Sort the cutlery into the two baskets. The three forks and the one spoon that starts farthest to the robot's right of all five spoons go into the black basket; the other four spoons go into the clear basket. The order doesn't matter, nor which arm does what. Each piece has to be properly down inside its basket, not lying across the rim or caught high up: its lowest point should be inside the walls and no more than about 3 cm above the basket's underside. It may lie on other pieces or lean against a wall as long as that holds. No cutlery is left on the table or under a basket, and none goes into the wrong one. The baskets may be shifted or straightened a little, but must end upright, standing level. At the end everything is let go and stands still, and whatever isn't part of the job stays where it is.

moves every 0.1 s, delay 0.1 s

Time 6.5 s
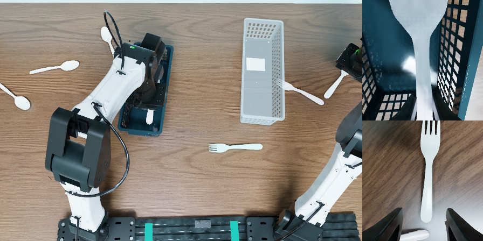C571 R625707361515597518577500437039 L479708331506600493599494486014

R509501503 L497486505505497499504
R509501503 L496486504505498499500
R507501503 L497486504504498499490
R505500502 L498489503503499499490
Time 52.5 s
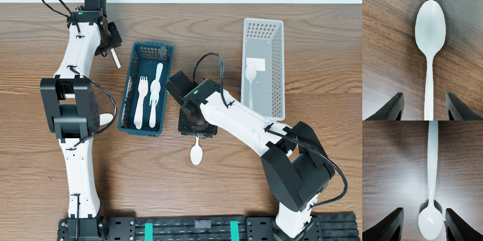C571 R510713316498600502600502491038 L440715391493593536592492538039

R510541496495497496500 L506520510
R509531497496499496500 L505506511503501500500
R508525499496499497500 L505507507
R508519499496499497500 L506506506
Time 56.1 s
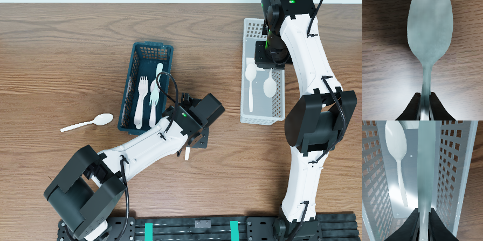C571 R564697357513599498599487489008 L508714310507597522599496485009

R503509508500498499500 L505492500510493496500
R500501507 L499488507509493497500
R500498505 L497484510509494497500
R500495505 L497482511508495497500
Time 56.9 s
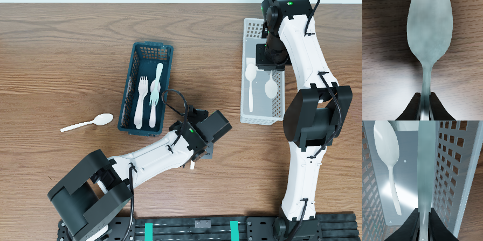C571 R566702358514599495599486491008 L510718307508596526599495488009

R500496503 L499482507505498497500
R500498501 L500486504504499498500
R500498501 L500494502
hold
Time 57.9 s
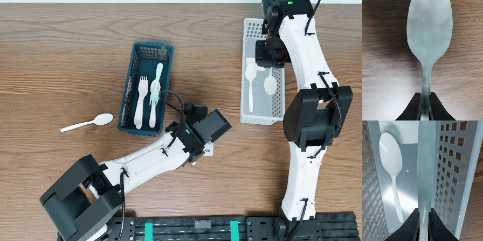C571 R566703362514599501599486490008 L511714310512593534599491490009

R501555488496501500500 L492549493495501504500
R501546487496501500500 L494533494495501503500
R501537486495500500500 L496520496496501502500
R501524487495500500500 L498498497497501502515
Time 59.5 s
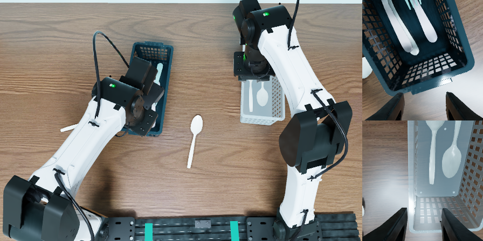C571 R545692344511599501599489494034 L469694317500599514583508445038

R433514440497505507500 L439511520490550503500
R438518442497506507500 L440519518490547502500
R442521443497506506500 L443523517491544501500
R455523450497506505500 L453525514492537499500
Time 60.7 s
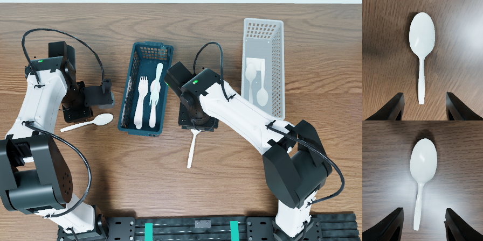C571 R511708318502600501599498490038 L432705326497600499527500404038

R499498487 L500508503499501497500
R498498490 L501507502498501497500
R499500493 L502504503
R500501496 L502501503
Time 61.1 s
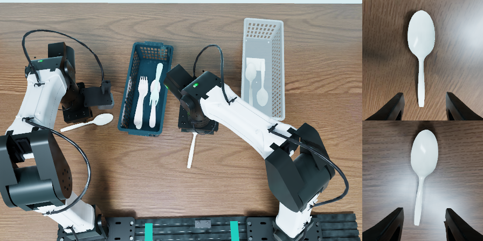C571 R511707316501600501599499490038 L431707326498600497526498403038

R500501498 L501498503
L501498502
L500499502
L500499501
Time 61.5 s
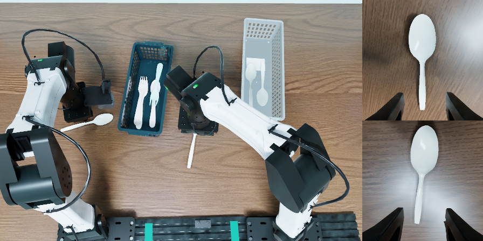C571 R511707315501600500599499490038 L432707327500600498525498403038

hold
hold
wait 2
R499514492500502500500 L490515496
R497529483499505500500 L481528492501500501500
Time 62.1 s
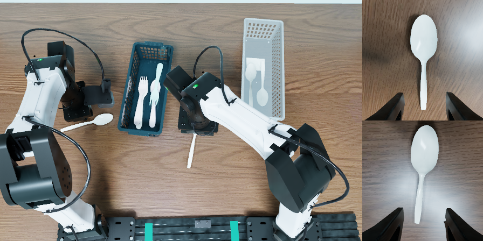C571 R511708315501600500599499490038 L431707327500600499525499403038

R497541480498506499500 L480543487
R498544483498508499500 L485550481495501500500
R501538491498507499500 L494543484495502500500
R503534494497505498500 L499535486496502500500
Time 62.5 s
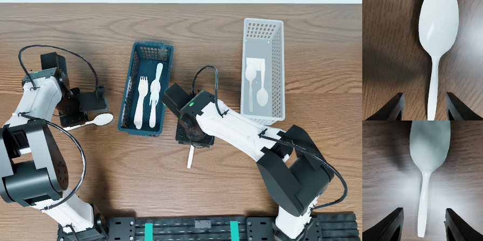C571 R509718310499600502599501486038 L425719327499600502527503404038

R504529496497503497500 L501524489497502500500
R504525497497501497500 L501519489497501500500
R503519497497501497500 L501513489496501500500
R503515498498501497500 L501509490497501500500
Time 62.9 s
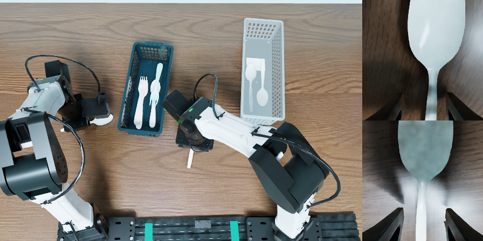C571 R509724310499600501598501483038 L425725327499600502526502403038

R503512498498500498500 L501507491
R503512498498500498500 L501506491
R503511498498500498500 L501506490
R503511498498500498500 L501506490
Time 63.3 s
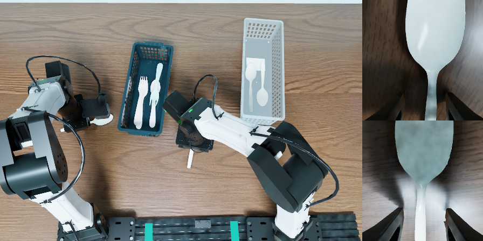C571 R509725310499600501598501482038 L425726326499600501526502403038

R503509498498500498467 L500504493498500500468
R502506499498500498467 L500503494498500500468
R502504499499500499488 L500503496499500500486
R501503499 L500503496
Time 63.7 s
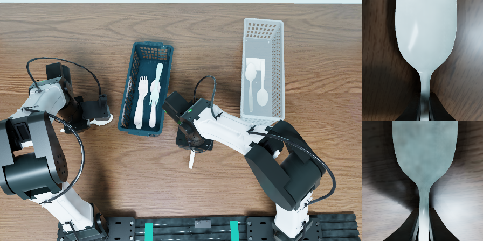C571 R509726309500600500598500482008 L425727325500600500525500403008

R502504499 L500503496
R502504499 L500503496
R500493501 L500488498
R499482502 L499472500
R505462514501500500500 L499445503
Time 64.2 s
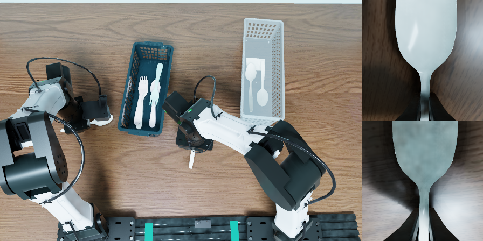C571 R510726309501600499598499482008 L425726324500600498525498403008

R508444528505499503500 L498421513505498502500
R515434547509498507500 L515418514509492503500
R523428558512498509500 L534427510510486504500
R530430564514496510500 L559448500507477503500
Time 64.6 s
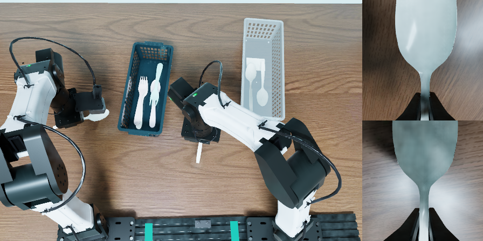C571 R516716314504600495598495481008 L428708322501600494528494404008

R534434564514494509500 L574461495506469503500
R538440563514493508500 L579471491505460502500
R539444563514492507500 L580477488505454502500
R541452563513492506500 L580483487505450501500
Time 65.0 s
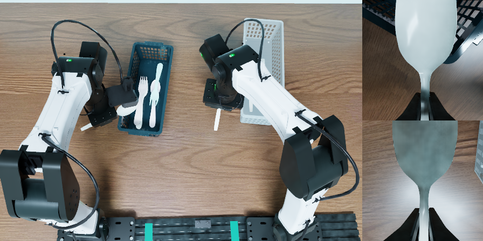C571 R528700334497600505598504481008 L452699320499600496547497412008

R542461563511492505500 L581487486505448500500
R544471563510492505500 L580492487505447500500
R544475563510492505500 L581497488504447499500
R542485560510492504500 L579510488502450499500
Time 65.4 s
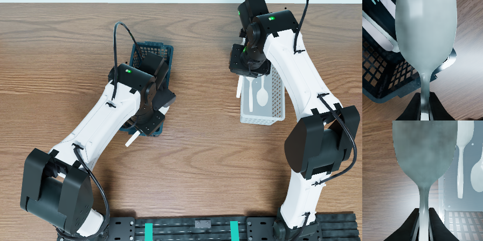C571 R544691354493599513598509484008 L479698314498600497578500438008

R540494557510493504500 L578518489502453499500
R530508542508493503500 L565524491502459499500
R522516530506494503500 L553526494502466499500
R511513519506495503500 L533522497501474499500
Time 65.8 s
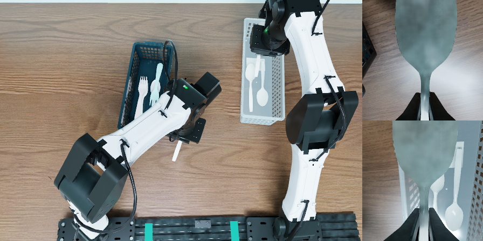C571 R557695371490598517598512487008 L503707309498600497595502470008

R505510511505496502500 L521518501502481499500
R503503503503497502500 L512507502502488499500
R503497500502498501500 L506502499501492500500
R503490502503499501500 L504499498501496500500
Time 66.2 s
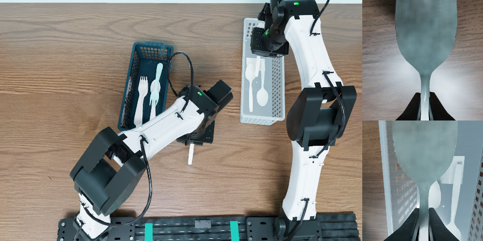C571 R558702374488597519599514491008 L508713309499600498599501488008

R504489502503500501500 L504499498
R504489502503500501500 L504499498
R504489502503500501500 L503499497
R504489502503500501500 L502499498
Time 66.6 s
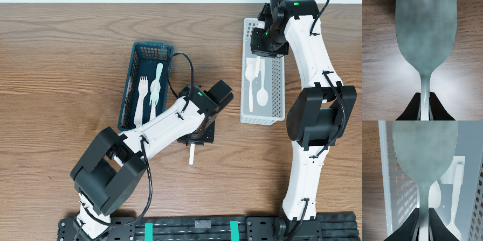C571 R558702374488597519599514491008 L509713309499600498599501490008

R502490502503500501500
R501490501503500501500
R500490500
R500490500
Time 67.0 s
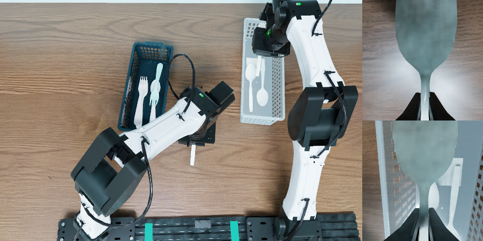C571 R559702374487597520599515491008 L509713309499600498600501491008

R500490501
R500494501
R500497500
R500499500
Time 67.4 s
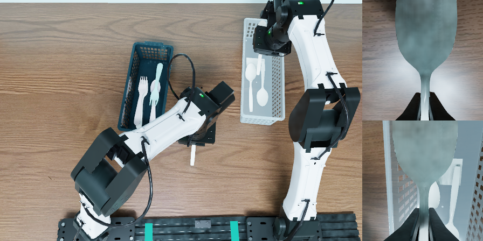C571 R558700374487597522598516492008 L509713309499600498600501491008

hold
R501516500496500499500 L501520499
R501532500492499499500 L501540499
R501552500489499499500 L498545497
R501570500486499498500 L494541495497499503500
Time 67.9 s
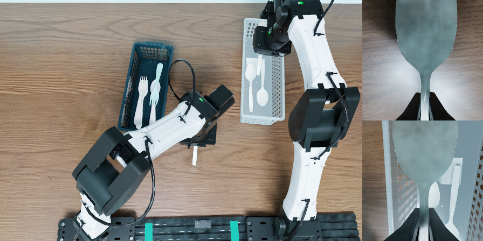C571 R558701374487597520598515492008 L511720309502600501599498490008

R501569499488499499500 L495524497498499502500
R501556501493500499500 L497511498
R501535500496500499500 L499490499499499501516
R501527495495500499500 L498475499499500501516
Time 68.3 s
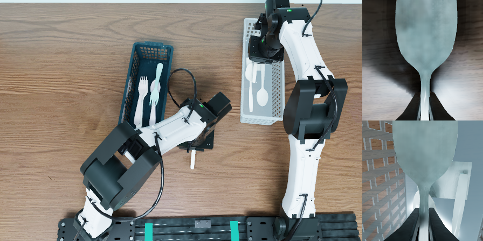C571 R558715375487598513599514491008 L510727308500600499600500490011

R501506494497500499515 L499453501500500500510
R501487495499500499515 L504433508503500496500
R501460496506501500509 L492423512506500494500
R501433501515501501500 L477425513506500493500
